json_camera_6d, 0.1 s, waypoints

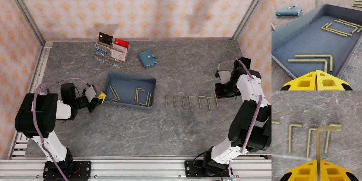R 399 18 974, -4 27 96, 99 -10 7, 4. L -162 29 1019, 80 -24 55, 49 78 -38, 0. Camera 952, 0 -50 -87
{"right": {"position": [0.399, 0.018, 0.974], "rotation": [-0.115, -0.958, 0.262, 0.993, -0.099, 0.071], "gripper": 0.004}, "left": {"position": [-0.162, 0.029, 1.019], "rotation": [0.336, -0.578, -0.744, 0.495, 0.780, -0.383], "gripper": 0.000}}

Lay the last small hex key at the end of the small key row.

{"right": {"position": [0.432, 0.019, 0.985], "rotation": [-0.081, -0.978, 0.192, 0.997, -0.076, 0.032], "gripper": 0.000}, "left": {"position": [-0.166, 0.044, 1.031], "rotation": [0.358, -0.644, -0.676, 0.515, 0.740, -0.433], "gripper": 0.000}}
